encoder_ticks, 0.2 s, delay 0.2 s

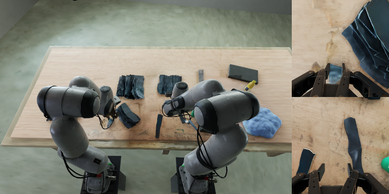R joints 19 3 -3 -156 0 159 5, 387 -199 61, 0 0 -100, 18 -98 0, 60. L joints -20 9 14 -158 3 159 -5, 350 282 18, -12 6 -99, -8 -100 -6, 34. Camera -174 -15 1178, 53 2 -85, 2 -100 -1
2262,2087,2011,278,2049,3853,2101,60,1816,2151,2210,251,2077,3860,1993,34

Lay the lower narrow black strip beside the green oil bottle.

2206,2129,1990,328,2065,3845,1903,60,1813,2110,2217,247,2098,3823,1978,48
